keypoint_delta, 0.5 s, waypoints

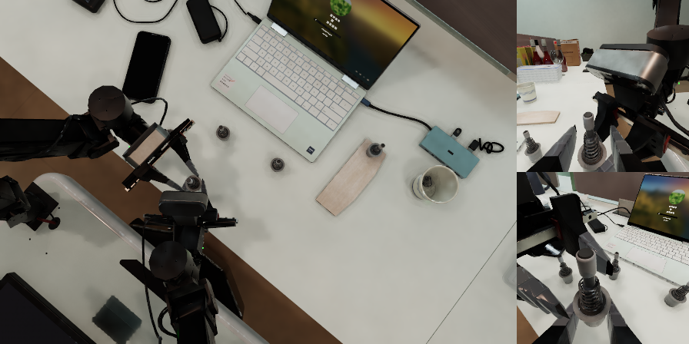R -122 765 70, 4 34 94, 100 0 -5, 26. L -128 720 72, 73 0 -68, -68 1 -73, 34. Camera 889, 0 99 12, 100 0 0

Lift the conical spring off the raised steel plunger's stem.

R501499500524499500472498502 L501500499501499498506501506
